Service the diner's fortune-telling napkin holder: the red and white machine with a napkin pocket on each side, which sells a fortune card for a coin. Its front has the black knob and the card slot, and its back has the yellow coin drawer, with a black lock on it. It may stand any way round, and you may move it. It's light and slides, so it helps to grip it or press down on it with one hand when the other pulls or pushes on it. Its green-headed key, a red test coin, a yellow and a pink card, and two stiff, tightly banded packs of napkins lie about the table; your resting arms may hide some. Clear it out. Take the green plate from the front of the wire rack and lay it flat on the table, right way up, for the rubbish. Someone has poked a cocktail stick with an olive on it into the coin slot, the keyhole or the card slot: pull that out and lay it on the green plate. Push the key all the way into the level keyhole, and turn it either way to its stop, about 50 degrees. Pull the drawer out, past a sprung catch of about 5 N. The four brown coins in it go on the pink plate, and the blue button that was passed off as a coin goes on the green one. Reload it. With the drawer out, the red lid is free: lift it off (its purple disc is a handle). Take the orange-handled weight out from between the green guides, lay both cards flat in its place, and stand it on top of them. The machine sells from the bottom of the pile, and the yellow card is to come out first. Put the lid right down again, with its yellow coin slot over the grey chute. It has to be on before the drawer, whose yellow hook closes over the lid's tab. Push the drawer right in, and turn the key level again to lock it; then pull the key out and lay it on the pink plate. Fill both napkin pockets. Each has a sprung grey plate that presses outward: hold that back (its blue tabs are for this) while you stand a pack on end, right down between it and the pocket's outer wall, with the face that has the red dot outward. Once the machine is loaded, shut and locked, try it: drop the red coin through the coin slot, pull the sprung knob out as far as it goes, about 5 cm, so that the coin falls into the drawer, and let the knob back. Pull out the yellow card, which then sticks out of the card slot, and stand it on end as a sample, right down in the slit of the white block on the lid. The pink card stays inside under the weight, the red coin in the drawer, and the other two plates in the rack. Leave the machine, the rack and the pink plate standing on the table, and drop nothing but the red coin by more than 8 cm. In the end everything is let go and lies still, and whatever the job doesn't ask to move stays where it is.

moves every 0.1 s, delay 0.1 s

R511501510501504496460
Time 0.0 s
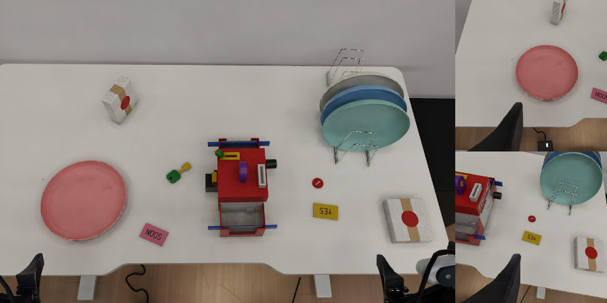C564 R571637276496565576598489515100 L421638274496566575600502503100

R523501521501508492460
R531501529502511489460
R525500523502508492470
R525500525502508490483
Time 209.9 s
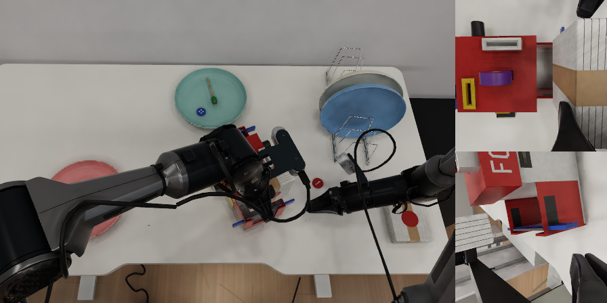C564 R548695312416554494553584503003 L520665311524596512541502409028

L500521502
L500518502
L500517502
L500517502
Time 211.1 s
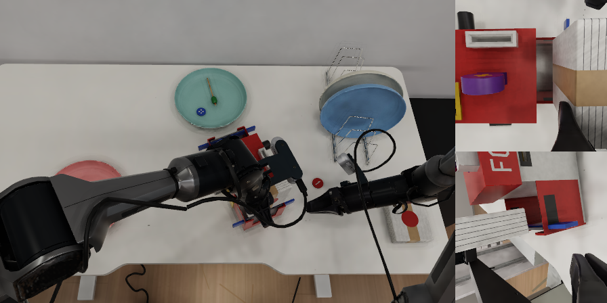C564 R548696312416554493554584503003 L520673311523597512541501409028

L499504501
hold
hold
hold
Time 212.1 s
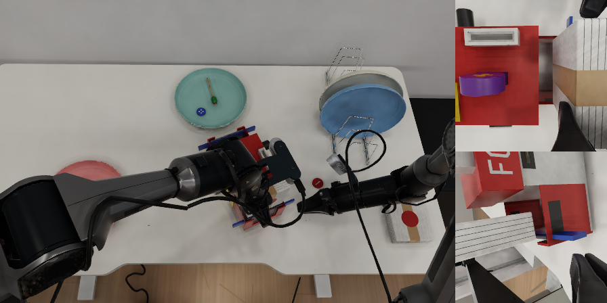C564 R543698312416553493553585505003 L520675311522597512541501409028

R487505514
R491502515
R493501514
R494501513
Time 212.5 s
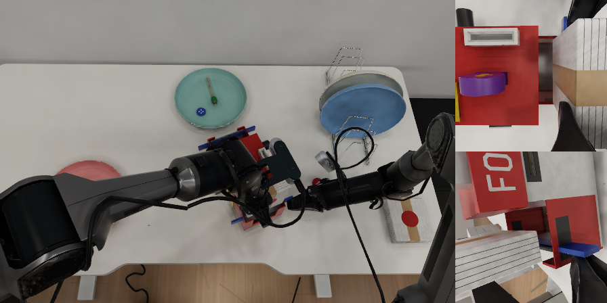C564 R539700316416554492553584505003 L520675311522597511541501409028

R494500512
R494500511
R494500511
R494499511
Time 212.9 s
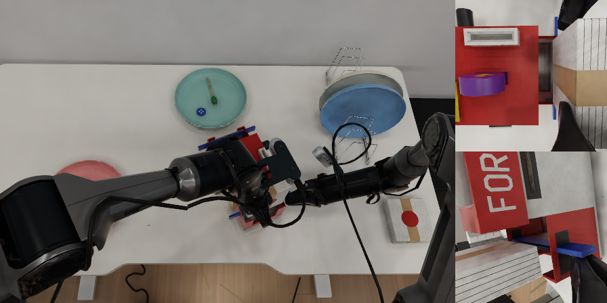C564 R538700318416554492554584505003 L520675311522597511541501409028

R494499510
R495499507
R496499505
R496499504
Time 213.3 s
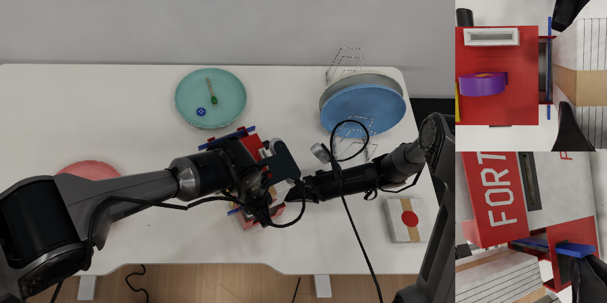C564 R537700320416554492554584505003 L520675311522597511541501409028

R496499503
R497499503
R497499503
R498499502
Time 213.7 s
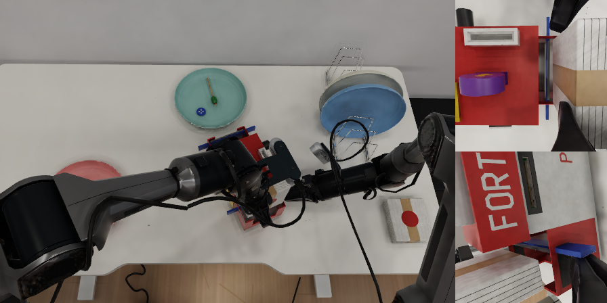C564 R537700320416554493554584503003 L520675311522597511541501409028

R498499502
R499499502
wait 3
L500501500
L499502499500501501500
L499503499
L499503499500502501500
L499506499
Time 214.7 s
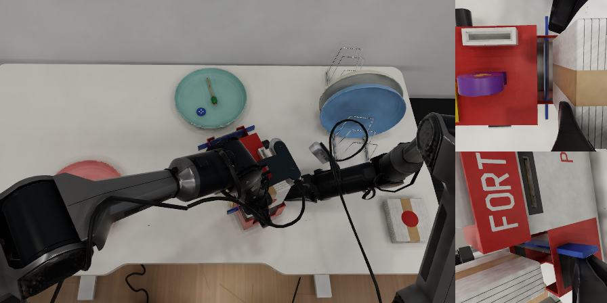C564 R536700321416554493554584503003 L519675311522597511540501409028

L499509500
L500511500
L501511500
L501510501
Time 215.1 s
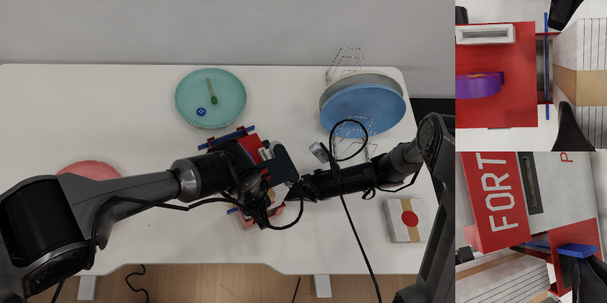C564 R536700321416554493554584503003 L519677311522597511539502408028

L501510501
L501508501
L500509500
L500509500
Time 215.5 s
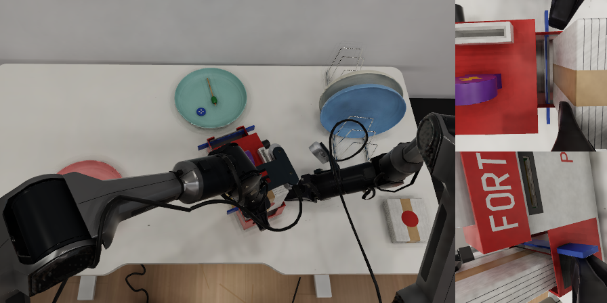C564 R536700321416554493554584503003 L519680311522597511539502408028

L500510501
L500510501
L500511501
L500511500
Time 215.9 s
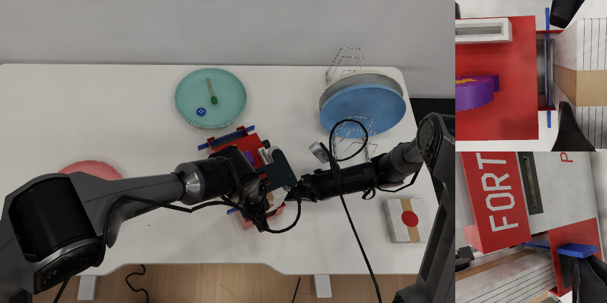C564 R536700321416554493554584503003 L519683311522597511539502408028

L501509500
L501508500
L500509500
L500510501
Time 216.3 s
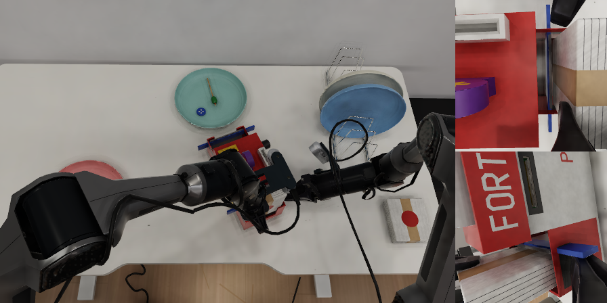C564 R536700321416554493554584503003 L519685311522597511539502408028

L500510501
L500511501
L501510500
L500509500
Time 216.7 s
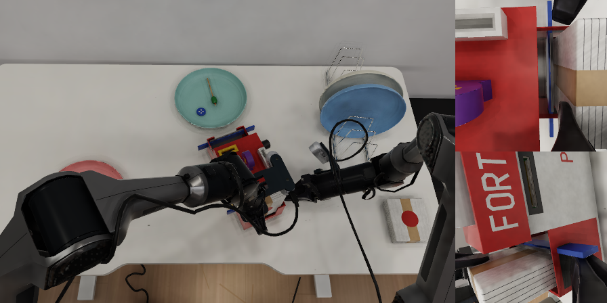C564 R536700321416554493554584503003 L519688311522597511539502408028

L500508500
L500509500
L500510500
L501511501
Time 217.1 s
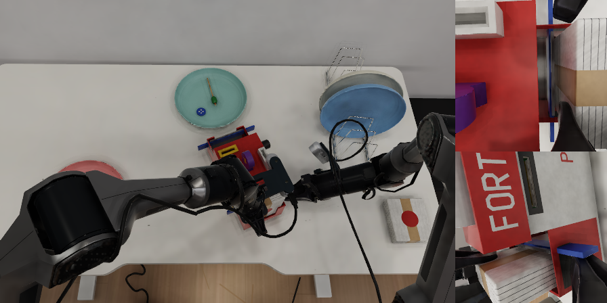C564 R536700321416554493554584503003 L519690311522597511539502408028

L500511501
L500511501
L500508500
L500505500
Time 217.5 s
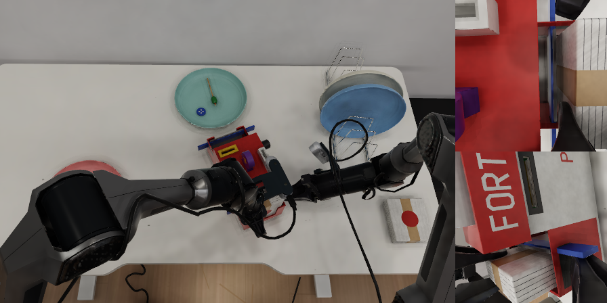C564 R536700321416554493554584503003 L519693311522597511539502408028

L500504500
L500504500
L499504500
L499504500
L499504500
L499503499
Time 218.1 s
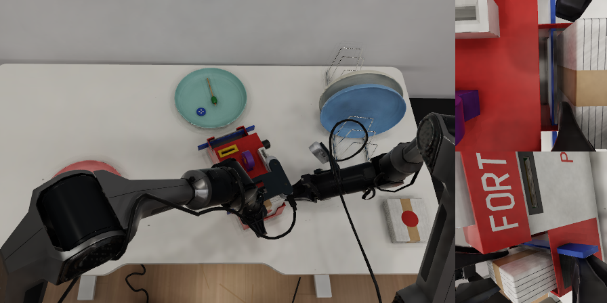C564 R536700321416554493554584503003 L520693311522597511539502408028

L499503499
L499503499
L499503499
R502500495 L499503499500500501514
R504500491 L499503499500500501510
R516492490
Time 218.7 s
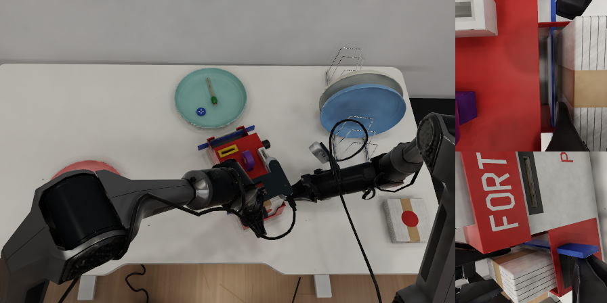C564 R536700321416554493554584503003 L519694311522597511539502408036

R528484489 L500496501
R531483490 L500496501
R521472491497501496500 L496478498
R510462492495502493500 L492459495
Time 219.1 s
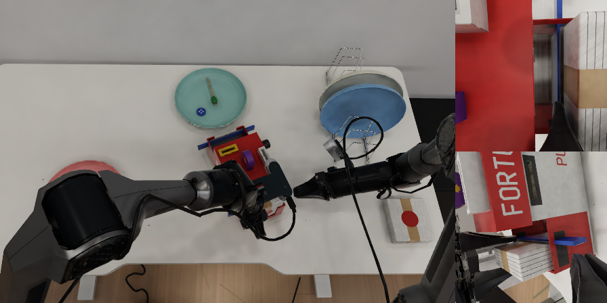C564 R543695321416553496553585504003 L519695311521597511539502408038

R496450495492504490500 L482450489
R485446496490505488500 L475450483
R481452496490505488540 L468462478
R483460497491505488540 L466472476
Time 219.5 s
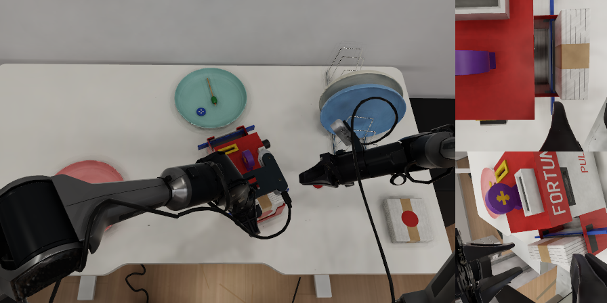C564 R541677323420560497560580496010 L514680308523597512540502408038

R488466500492505488540 L466478475
R495481501495504490531 L477486482
R496483502496505490518 L478485482
R494482502496505490505 L474483480
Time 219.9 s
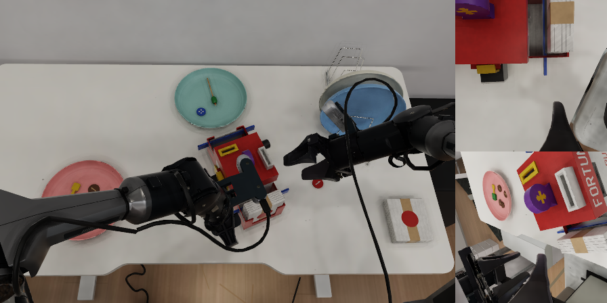C564 R535664323426567496567573486066 L503673302522597512540502408038

R492477505496506489500 L468480477
R496485504497505491500 L477485483
R495486505497507489500 L488492490
R492484505495510487500 L496496494
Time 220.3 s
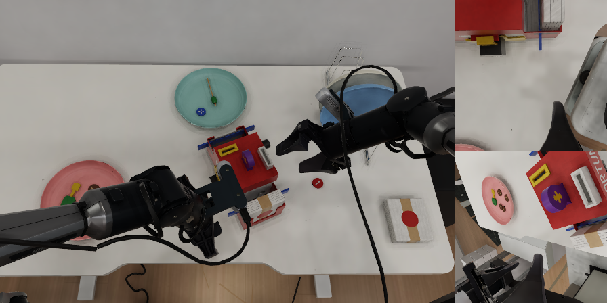C564 R532657325431572496571567480067 L496668297522597512540502408038

R490486508494514485500 L499498496
R490492510495516484500 L499498496
R492503511495518483500 L499498496
R494510512496520483500 L499498497
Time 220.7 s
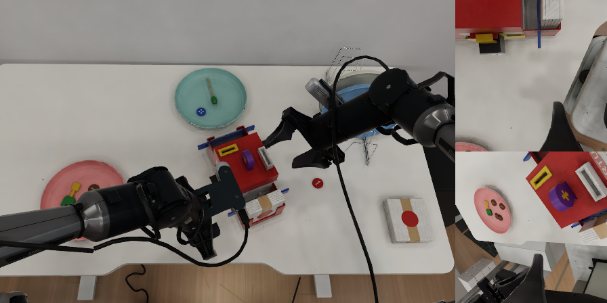C564 R526653325443582497577552463067 L495668296522597512539502408038

R495514513497521484500 L499499498
R495516514497521484500
R494518514497521484500
R494520514496521484500
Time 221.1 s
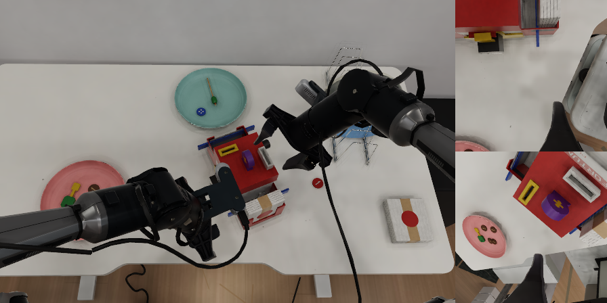C564 R522656327457590501575536444067 L495667296522597511539502408038

R494520514497520485500
R494519514497520485500
R493518513497520485500
R493518512497520485500
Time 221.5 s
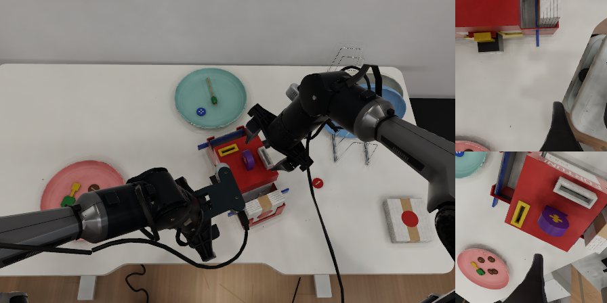C564 R519661330471596502567522429067 L495667296522597511539502408038

R498514509498513489500
R499513507498512489500
R499512508498510490500
R498512508498511490500
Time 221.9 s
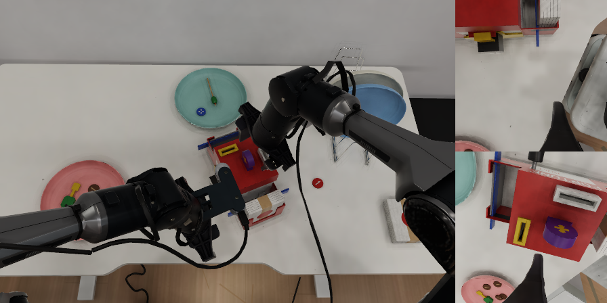C564 R517665332483599502556511418067 L495667296522597511539502408038

R499509506500508493500
R500509506500507493500
R499509506500507493500
R499510507499508492500
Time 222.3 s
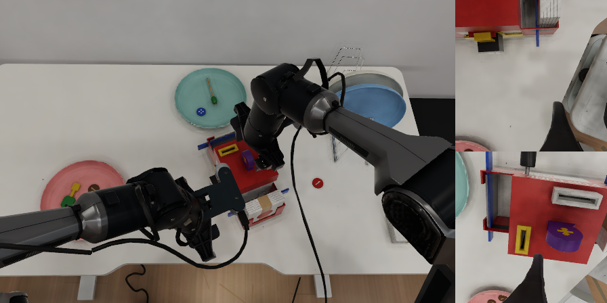C564 R515667332490599500548504412067 L495667296522597511539502408038

R499510507499508491500
R500509506500506493500
R502507505501504495500
R503505505502502497500
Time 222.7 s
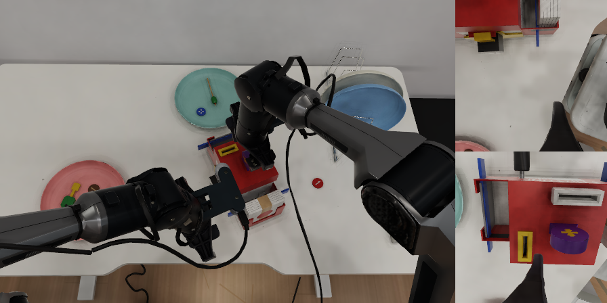C564 R514669333496600497541499409067 L495667296522597511539502408038

R504504505502500498500
R504504505502500498500
R504504505502499498500
R503504504
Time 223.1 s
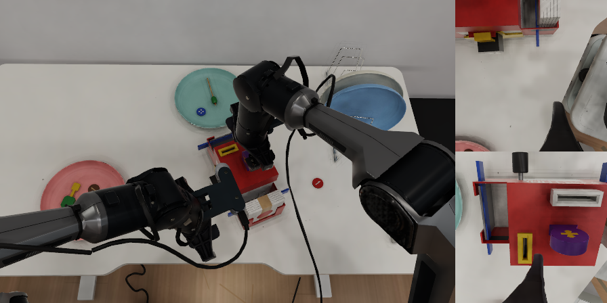C564 R514670333498600497540498409067 L495667296522597511539502408038

R501503504
R500502503
hold
hold
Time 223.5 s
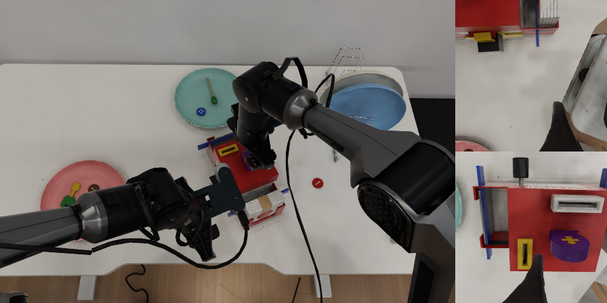C564 R515670334499600497541498409067 L495667296522597511539502408038

hold
hold
hold
R501507501500501500500
R501512502500502500500
